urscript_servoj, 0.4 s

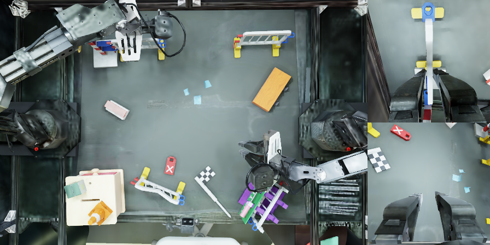R joints 31 -23 57 -62 38 60, -52 -161 133, 21 70 -68, 91 13 40, 19. L joints 36 9 2 6 74 30, 261 158 148, 12 3 -99, -99 -6 -12, 8. Camera 8 -8 853, 2 3 -100, 0 -100 -3
servoj([0.5437, -0.4099, 0.9865, -1.0761, 0.6652, 1.0391]) # right
rq_move(177) # right
servoj([0.6289, 0.1651, 0.0430, 0.1088, 1.2890, 0.5215]) # left
rq_move(225) # left

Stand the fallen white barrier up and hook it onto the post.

rq_move(175) # right
servoj([0.6884, 0.2044, -0.0332, 0.0277, 1.3429, 0.5904]) # left
rq_move(255) # left
